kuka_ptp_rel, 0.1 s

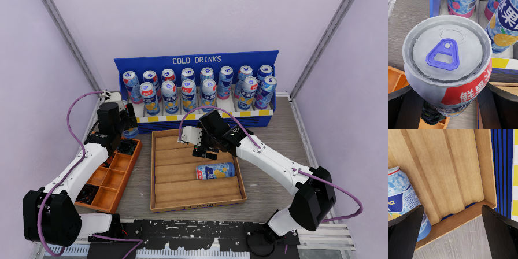R joints 41 90 76 -40 -1 -45, 314 -60 177, 42 41 -81, 91 -14 40, 79. L joints -8 77 56 -4 -14 -8, 417 291 215, 90 13 -42, 16 -99 3, 65. Camera -95 -21 892, 56 2 -83, 1 -100 -2

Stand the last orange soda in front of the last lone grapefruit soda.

R: PTP_REL {A1 1.18, A2 1.13, A3 0.76, A4 -2.39, A5 0.13, A6 -0.61}
R: GRIP(79.9)
L: PTP_REL {A1 0.00, A2 0.47, A3 0.00, A4 -1.21, A5 0.12, A6 -0.10}
L: GRIP(23.9)
